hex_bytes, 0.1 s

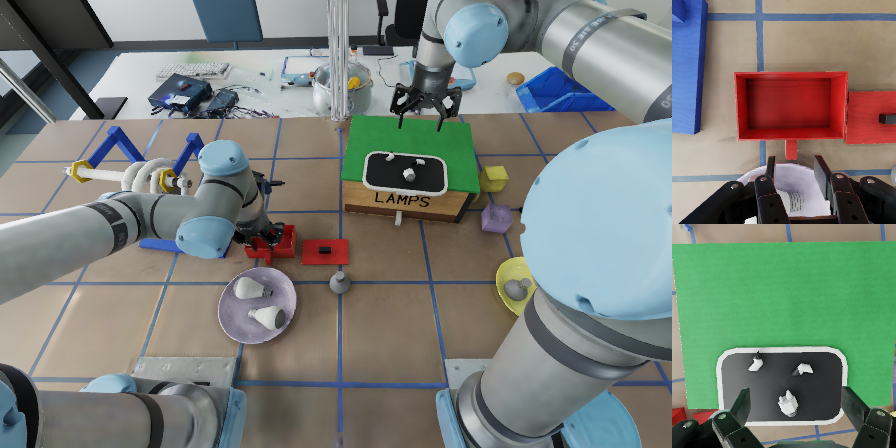R 191 477 597, 0 100 0, 99 0 -15, 88. L -202 655 370, 0 100 0, 100 0 -1, 40. Camera 750, -2 83 55, 100 2 0

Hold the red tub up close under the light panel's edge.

8008008008008008000008028018458008008008B3
